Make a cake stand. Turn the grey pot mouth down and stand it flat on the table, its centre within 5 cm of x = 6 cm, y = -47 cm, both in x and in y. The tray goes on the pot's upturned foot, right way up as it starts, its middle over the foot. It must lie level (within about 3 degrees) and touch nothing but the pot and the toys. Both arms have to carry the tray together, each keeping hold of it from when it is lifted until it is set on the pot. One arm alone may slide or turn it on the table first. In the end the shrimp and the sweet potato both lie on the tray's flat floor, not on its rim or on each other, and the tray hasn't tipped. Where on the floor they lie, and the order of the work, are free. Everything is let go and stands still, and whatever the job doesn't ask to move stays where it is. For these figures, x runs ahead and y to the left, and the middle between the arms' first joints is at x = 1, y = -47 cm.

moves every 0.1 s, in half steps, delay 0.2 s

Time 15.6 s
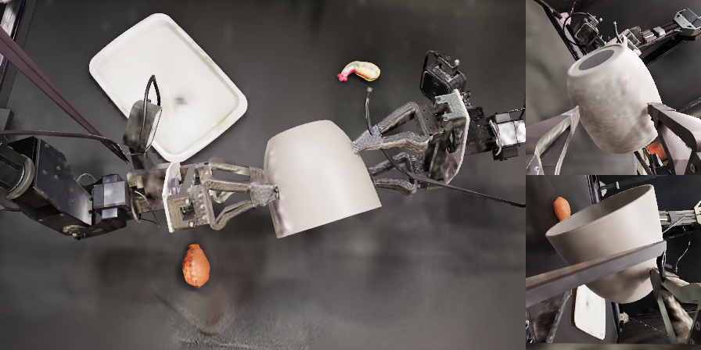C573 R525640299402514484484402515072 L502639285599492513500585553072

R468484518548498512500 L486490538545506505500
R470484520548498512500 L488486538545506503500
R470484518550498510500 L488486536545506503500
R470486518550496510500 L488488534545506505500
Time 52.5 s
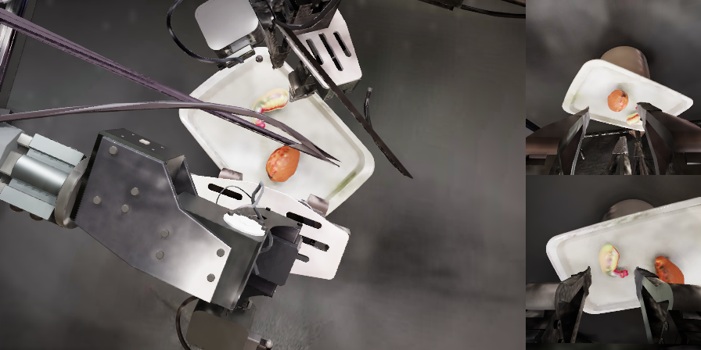C573 R503633314480598493542502409041 L498629285508592539595504470049

R501466512503504506500 L499492474
R501468508503502506500 L499494474
R501472512503502506500 L500494480
R501476510 L500494486
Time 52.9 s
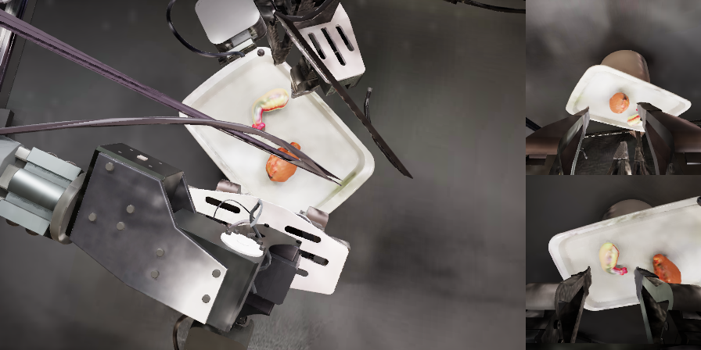C573 R504631314481598492543502410041 L498629282508592539595504470049

R499478510503504506500 L501496490
R499478508503504506500 L501496490
R499480508502502504500 L501496490
R499484506 L501496492
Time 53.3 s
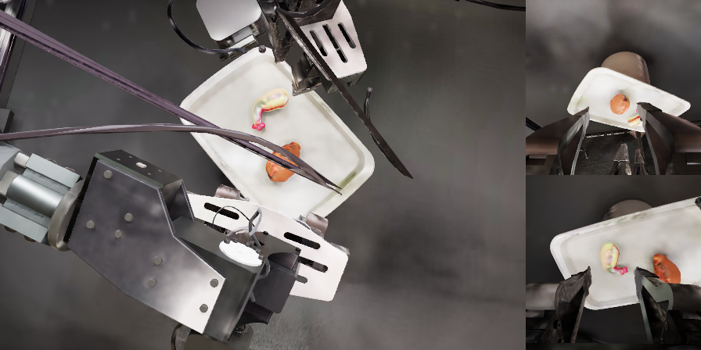C573 R504630315480598493542502409041 L498628281508592539595504470049

R500490504 L499498492
R500494504 L499498494
hold
hold
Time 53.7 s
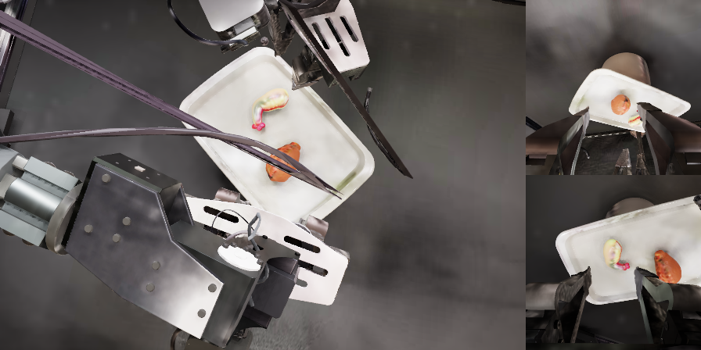C573 R504628315479597493542503409041 L498628280509592539595503470049

hold
hold
hold
hold
